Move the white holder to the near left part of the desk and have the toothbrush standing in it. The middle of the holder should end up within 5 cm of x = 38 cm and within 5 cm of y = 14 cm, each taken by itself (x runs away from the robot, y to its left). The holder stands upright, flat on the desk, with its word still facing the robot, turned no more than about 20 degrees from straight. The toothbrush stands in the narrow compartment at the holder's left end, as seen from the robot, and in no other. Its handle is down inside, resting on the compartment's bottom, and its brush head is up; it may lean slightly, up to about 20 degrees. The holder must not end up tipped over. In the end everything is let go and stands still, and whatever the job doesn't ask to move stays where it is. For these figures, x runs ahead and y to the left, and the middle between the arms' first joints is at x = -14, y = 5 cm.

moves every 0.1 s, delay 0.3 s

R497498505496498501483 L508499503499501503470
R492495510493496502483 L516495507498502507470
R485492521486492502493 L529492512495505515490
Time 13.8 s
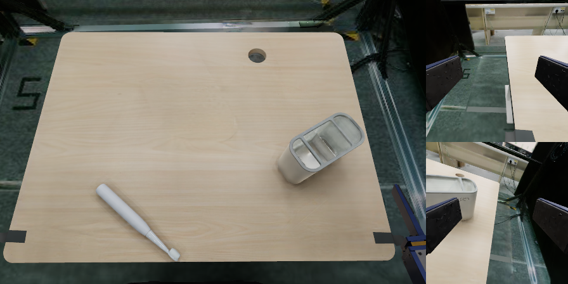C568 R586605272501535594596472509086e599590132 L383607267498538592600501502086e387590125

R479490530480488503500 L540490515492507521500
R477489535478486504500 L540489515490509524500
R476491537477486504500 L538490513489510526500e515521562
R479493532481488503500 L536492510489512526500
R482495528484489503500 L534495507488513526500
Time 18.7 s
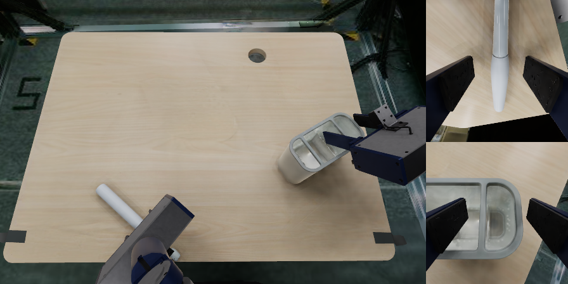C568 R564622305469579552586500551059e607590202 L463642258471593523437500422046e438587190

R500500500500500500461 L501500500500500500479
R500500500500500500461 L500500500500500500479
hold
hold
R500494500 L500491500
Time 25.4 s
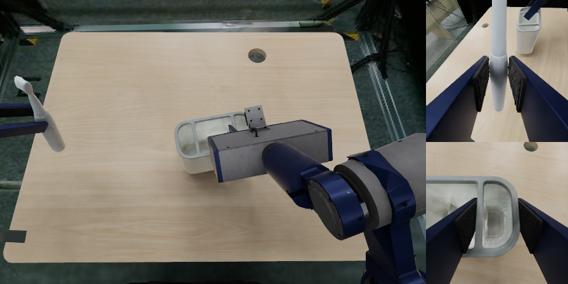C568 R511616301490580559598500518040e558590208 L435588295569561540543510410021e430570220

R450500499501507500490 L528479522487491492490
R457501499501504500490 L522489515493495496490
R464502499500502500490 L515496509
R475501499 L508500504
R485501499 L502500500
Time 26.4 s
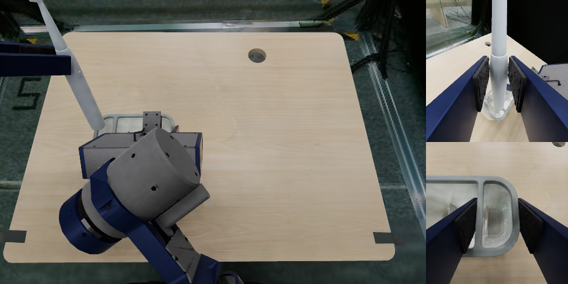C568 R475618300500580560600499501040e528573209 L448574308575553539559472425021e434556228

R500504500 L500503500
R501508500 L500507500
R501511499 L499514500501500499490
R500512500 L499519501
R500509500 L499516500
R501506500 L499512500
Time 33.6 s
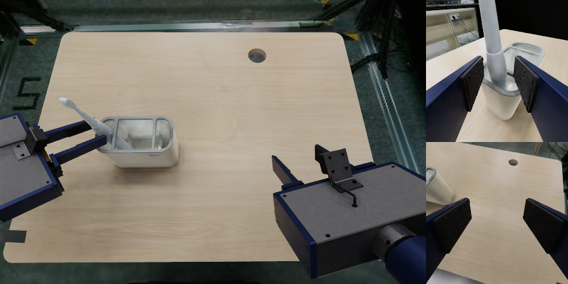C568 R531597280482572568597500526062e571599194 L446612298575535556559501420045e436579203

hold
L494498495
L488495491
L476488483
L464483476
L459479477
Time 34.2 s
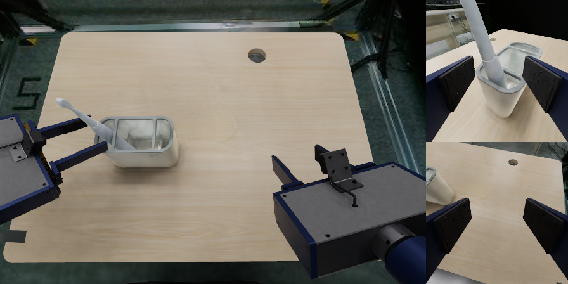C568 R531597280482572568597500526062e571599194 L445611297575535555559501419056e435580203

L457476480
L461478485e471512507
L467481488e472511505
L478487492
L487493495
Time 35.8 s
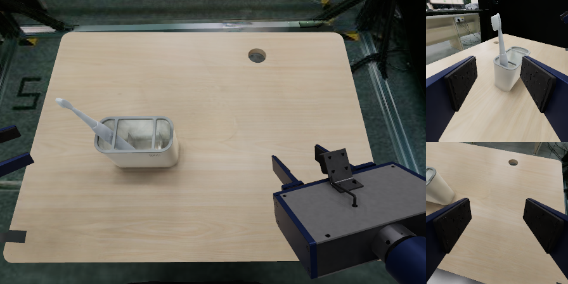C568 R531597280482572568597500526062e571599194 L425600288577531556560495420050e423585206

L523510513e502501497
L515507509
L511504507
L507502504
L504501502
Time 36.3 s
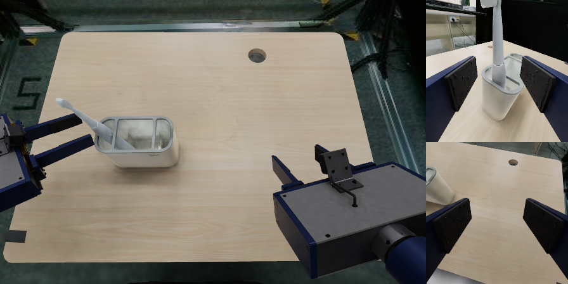C568 R531597280482572568597500526062e571599194 L442608298580525554558484420050e428583205

hold
hold
hold
hold
L502502501500500500485
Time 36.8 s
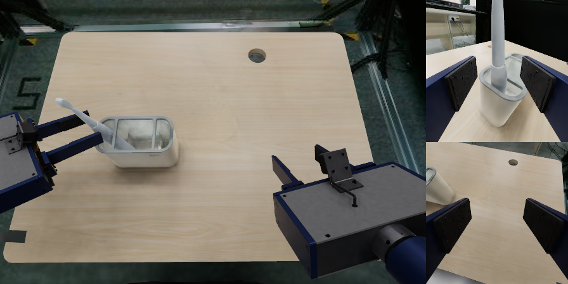C568 R531597280482572568597500526062e571599194 L445609300580525554558484420050e429583205

L505503503500500500486
L506504504500500500495
L506504504
L504502502
hold
hold
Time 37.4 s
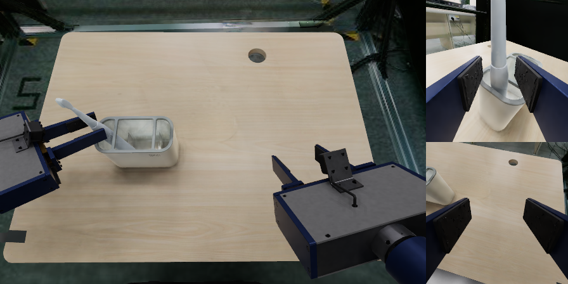C568 R531597280482572568597500526062e571599194 L447611301580525554558484420037e429583205

hold
L500500500500500500463
L500500500500500500463
L500500500500500500478
L500500500500500500479
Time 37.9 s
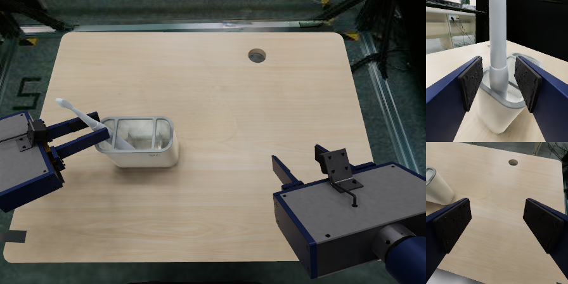C568 R531597280482572568597500526062e571599194 L447611301580525554558484420029e430582205

L499500500500500500479
L498495500
L498491500
L496483501
L495476501
L501478500501500509490
L507482499502500518490
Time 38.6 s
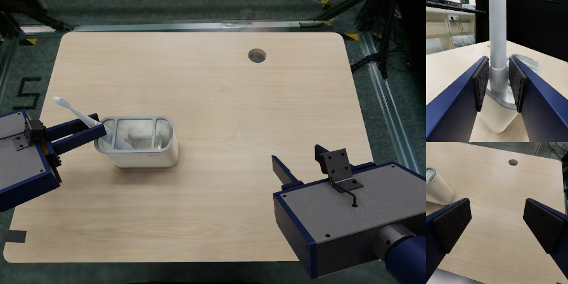C568 R531597280482572568597500526062e571599194 L447609301580526553558484420022e431582206

L507499498502500516490
L504515497502500512490
L501520497500500506490e500508489
L500518499e494510492
L500515499
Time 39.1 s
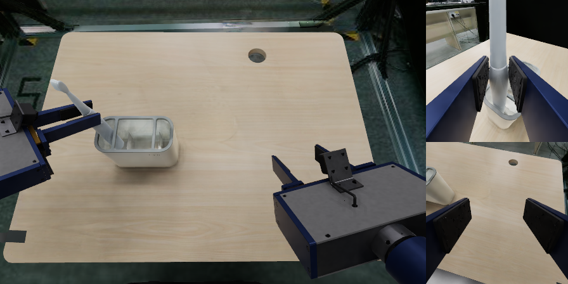C568 R531597280482572568597500526062e571599194 L448602301574540554560499420022e437577206

L500512499
L500507500
L500504500
L500502500
hold
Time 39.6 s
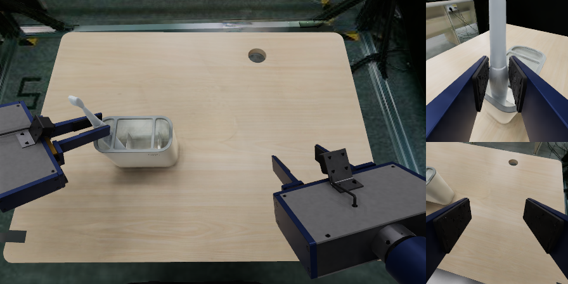C568 R531597280482572568597500526062e571599194 L449609301573542554559501420022e436580202

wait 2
L499501500500500499490
L499502500500500498490
L499503499500500498490
L498503499500500497490
L499503500
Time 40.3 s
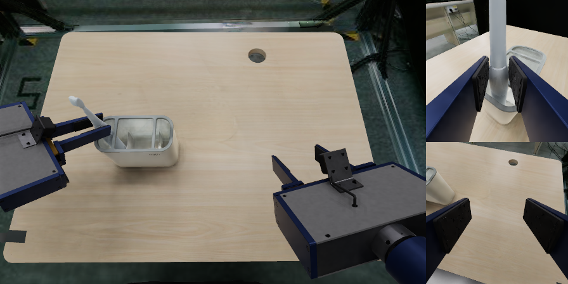C568 R531597280482572568597500526062e571599194 L449609301573541554559500420022e436580202

L499502500
hold
hold
hold
L499502499
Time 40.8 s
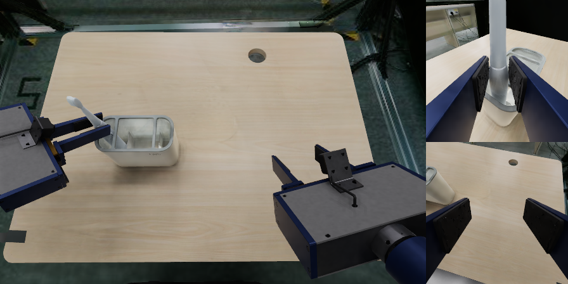C568 R531597280482572568597500526062e571599194 L449610301575538555559499420022e435581202

hold
L499502500
L499498500
L498494500
L496496500
L496498500
L497502500
L498504500
L499505500
L500505500
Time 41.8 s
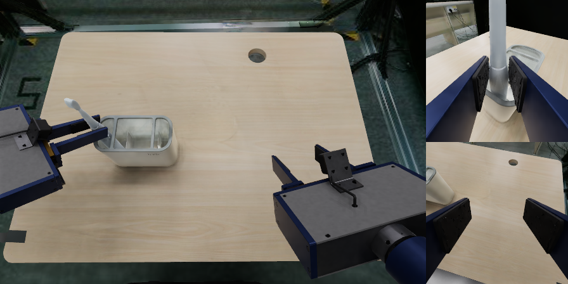C568 R531597280482572568597500526062e571599194 L448610300574540554559498419022e434581203

L500502500
hold
hold
hold
L500500501500500500532
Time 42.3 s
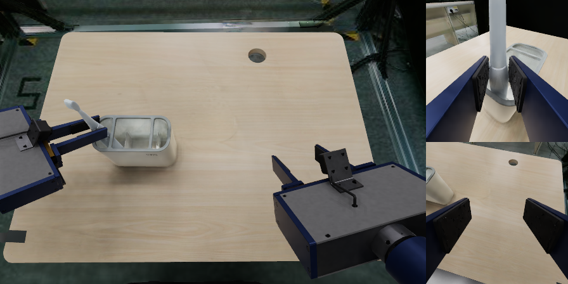C568 R531597280482572568597500526062e571599194 L447611301574539554559499420022e434582203

L500500500500500500532
L500500500500500500519
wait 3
L492497494
L485493489
L470485480
L456478472
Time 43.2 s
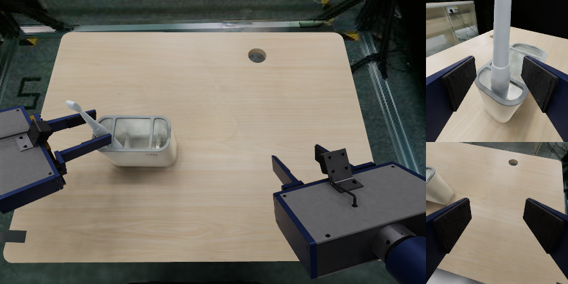C568 R531597280482572568597500526062e571599194 L447611300574539554559498419053e433582203

L456477476
L462477482
L474484488e479508504
L484491493e484507500
L493496497
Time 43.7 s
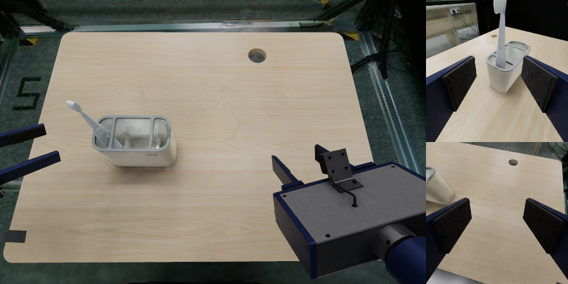C568 R531597280482572568597500526062e571599194 L429602289575540554559498419053e426585204

hold
hold
hold
hold
hold
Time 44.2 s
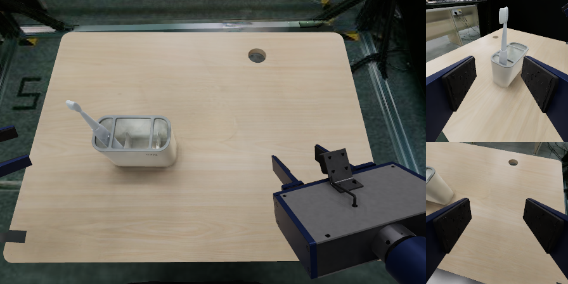C568 R531597280482572568597500526062e571599194 L422598286574540554559498419053e420587205

hold
hold
hold
hold
hold
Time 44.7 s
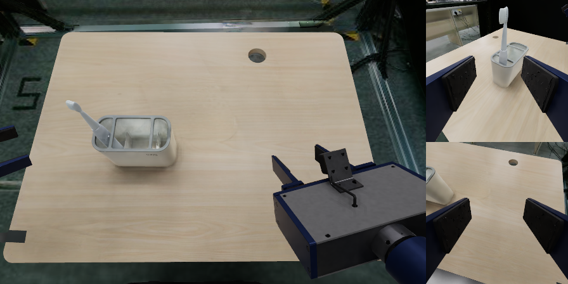C568 R531597280482572568597500526062e571599194 L422598286574540554559498419053e420587205

hold
hold
hold
hold
hold
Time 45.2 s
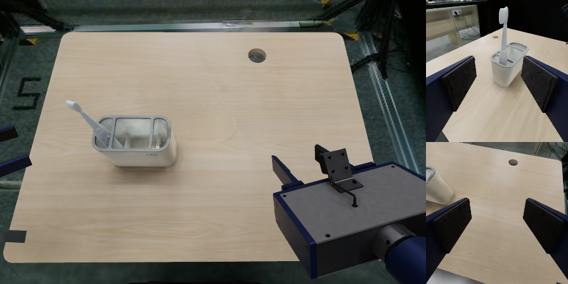C568 R531597280482572568597500526062e571599194 L422598286574540554559498419053e420587205

done
